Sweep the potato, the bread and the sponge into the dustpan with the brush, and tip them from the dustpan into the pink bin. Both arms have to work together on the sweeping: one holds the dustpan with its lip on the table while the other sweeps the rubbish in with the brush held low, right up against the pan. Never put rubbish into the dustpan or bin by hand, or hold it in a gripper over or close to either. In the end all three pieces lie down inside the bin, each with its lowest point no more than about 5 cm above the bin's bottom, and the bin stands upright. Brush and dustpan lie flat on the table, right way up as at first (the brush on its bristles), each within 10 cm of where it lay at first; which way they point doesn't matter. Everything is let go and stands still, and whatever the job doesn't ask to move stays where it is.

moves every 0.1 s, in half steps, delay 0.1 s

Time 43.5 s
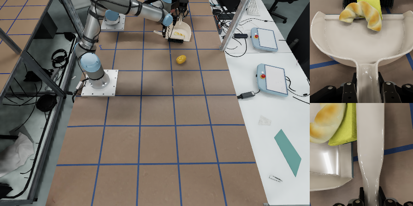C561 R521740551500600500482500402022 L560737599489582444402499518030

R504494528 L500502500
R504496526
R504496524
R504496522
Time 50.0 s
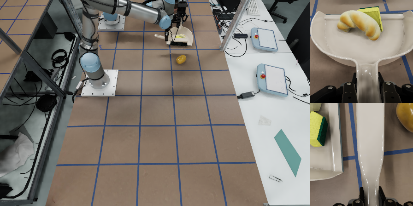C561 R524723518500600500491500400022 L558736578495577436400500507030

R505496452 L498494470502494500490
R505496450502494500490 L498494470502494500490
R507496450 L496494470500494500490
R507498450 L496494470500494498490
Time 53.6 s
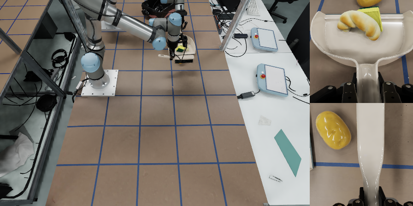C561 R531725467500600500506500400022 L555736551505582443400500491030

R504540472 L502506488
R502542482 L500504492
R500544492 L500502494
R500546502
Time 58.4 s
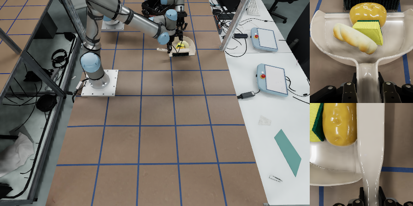C561 R528738499500600500507500400022 L555737550505583444400500491030

R500496508 L502500500
R500496508
R500498506
hold
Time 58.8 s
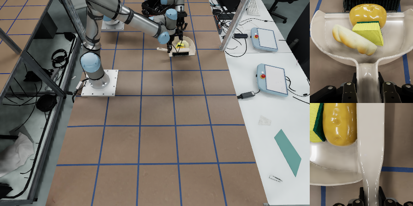C561 R528738500500600500507500400022 L555737550505583444400500491030

hold
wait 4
R502490476500494500490
R503482452500490500490
R507470404500480500490 L494496518492498500490
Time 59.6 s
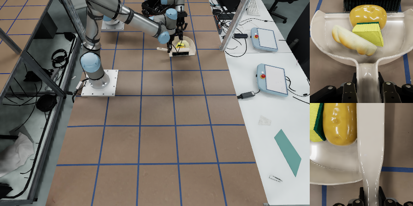C561 R528737500500600500508500400022 L555737550505583444400500491030

R508460362500472500490 L490490534482498498490
R510460326500460500490 L481478570470498498490
R509462302500452500490 L475464600460498497490
R511474288500442500490 L466446636464498496490
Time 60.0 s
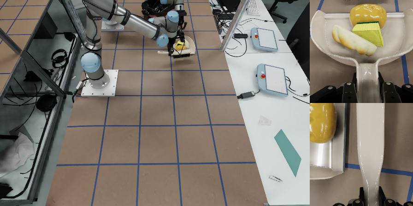C561 R530733486500600500519500402022 L554737553505579439400499491030

R511482282500434500490 L458434667472496496490
R515492278500428500490 L450422687482496496490
R517498276500424500490 L447416699488496496490
R523502276500422500490 L443414703492496496490
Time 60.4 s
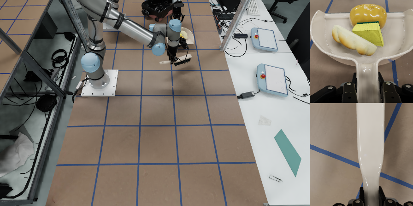C561 R531731460500600500544500410022 L550730572507571430401499490030

R527506276500420500490 L441412707494496498490
R533506278500418500490 L441412707494496498490
R539508277500416500490 L439412709494496498490
R545508277500414500490 L441414711496496498490
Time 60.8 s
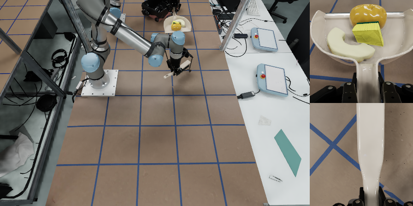C561 R535732433500600500571500429022 L543720596508568427401500488030

R549510279500414500490 L439418711
R555510279500410500490 L439426715
R559510281500408500490 L437432717500496498490
R557522299500414500490 L437442719
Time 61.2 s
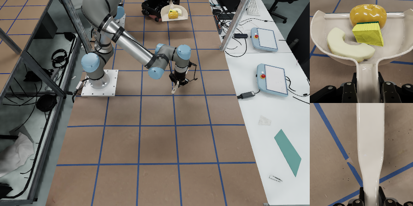C561 R541733407500600500591500459022 L536711622510567427401500487030

R556536317500418500490 L435450721504496500490
R540550365500440500490 L435462721506496500490
R529562408500460500490 L435474723508496502490
R515550446500476500490 L435484725510496502490
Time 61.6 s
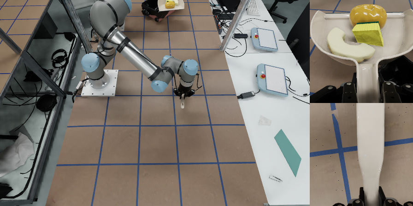C561 R547736385500600500600500491022 L529705648511568428401501485030

R510536472500488500490 L435490725512496502490
R504520486500494500526 L435494727512496502490
R502510494500498500526 L433496727514496502490
R500504496500500500526 L433498727514496502490
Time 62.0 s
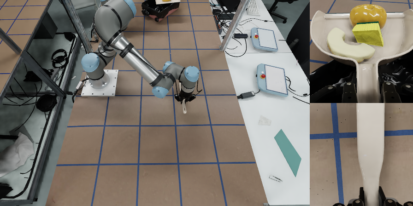C561 R549741380500600500600500499022 L522703675512571431401501483030

R500502498500500500526 L433498725514496502490
R500484498500500500521 L439498711512496502490
R500468500500500500506 L443500699512498502490
R500432500500500500516 L452500661510498502490
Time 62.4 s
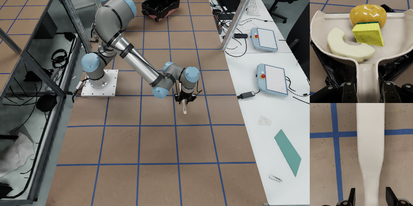C561 R549741380500600500600500499048 L514703702513575435402501481030

R500398500500500500516 L462500629508498502490
R500376500500500500522 L473500584
R500364500500500500521 L483500552
R500378500500500500515 L490500528
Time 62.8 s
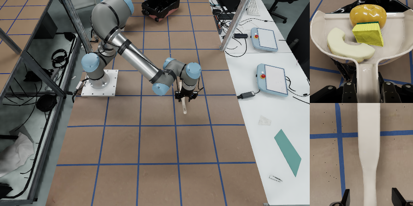C561 R549732380500600500600500499064 L510703718513577438402501481030

R500396500500500500514 L494500514
R498426502500500500505 L496500506
R498452502 L496500504
R498472502
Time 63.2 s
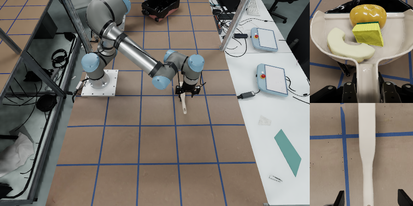C561 R549719380500600500600500499079 L509703721513578439402501480030

R500484502
R500490500
R500494500
hold
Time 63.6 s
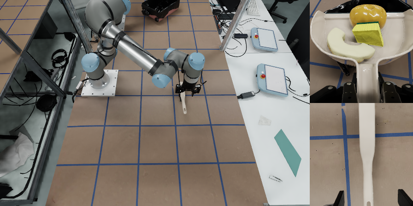C561 R549717380500600500600500499079 L509703721513578439402501480030

hold
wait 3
L502490494510500502490
L504482490520500504490
L506468482534502508490
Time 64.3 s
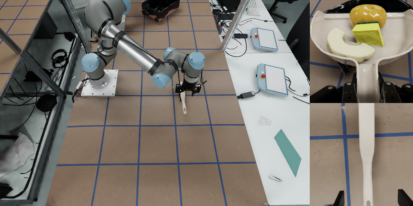C561 R549716380500600500600500499079 L509703721513578439402501480030

L508456474546502509490
L508448466554502511490
L509442460558500511490
L509438454560500511490
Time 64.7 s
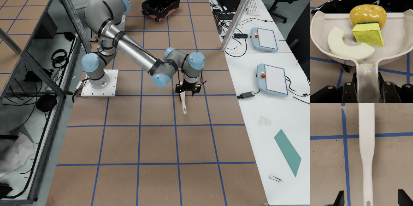C561 R549716380500600500600500499079 L509699718509588453402500481030

L511436448560500511490
L511434444558500511490
L511434440558500511490
L513436436558500509490
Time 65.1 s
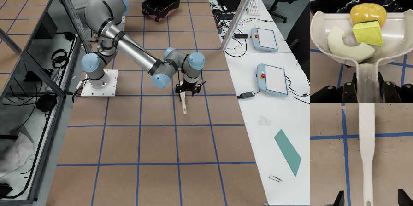C561 R549717380500600500600500499079 L511692712504597476402500482030

L513436432558500509490
L513444434552500507490
L511450438548500507490
L507464454534500506490
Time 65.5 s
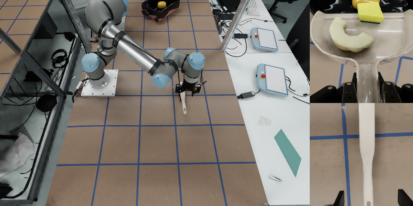C561 R549717380500600500600500499079 L512685705500600499402500482030

L506476470522500504490
L504486484512500502490
L502492492506500500490
L500494496
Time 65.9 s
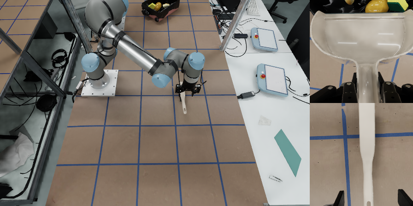C561 R549717380500600500600500499079 L513682700498599510402500482030

L500496498
L500496498
hold
hold
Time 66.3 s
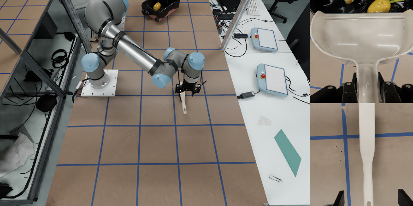C561 R549717380500600500600500499079 L513681700498599511402500482030

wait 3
L506486484496502500490
L512470470494506500490
L531474424484514498490
L548480381476522496490
L564502343468528496490
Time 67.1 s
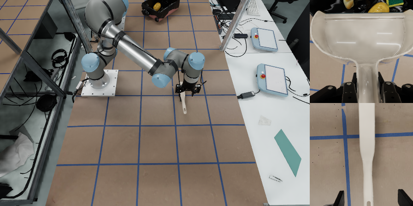C561 R549717380500600500600500499079 L514679696499600508401500484030

L576522319462532497490
L581536305460534499490
L587548299458536501490
L589554297458536501490
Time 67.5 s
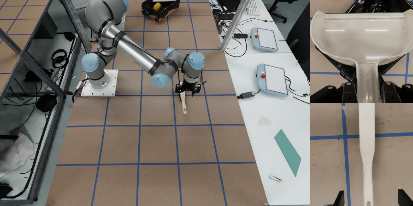C561 R549717380500600500600500499079 L523680676500600494400500497030

L591558297460536503490
L589568299460534505490
L589576303462532505490
L585590311464530506490
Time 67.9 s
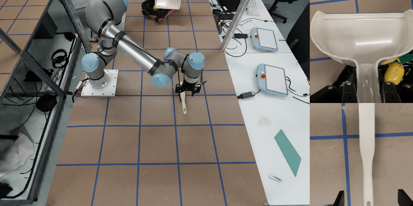C561 R549717380500600500600500499079 L534687652497597477401500512030

L584602317466528506490
L578616327468528508490
L576628333470526508490
L572638343472524508490
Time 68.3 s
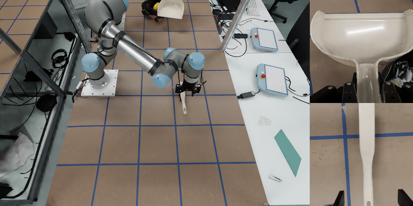C561 R549717380500600500600500499079 L544698630491593464403500523030

L568646349472522508490
L564650355474522508490
L560652361474520508490
L550646385478516508490
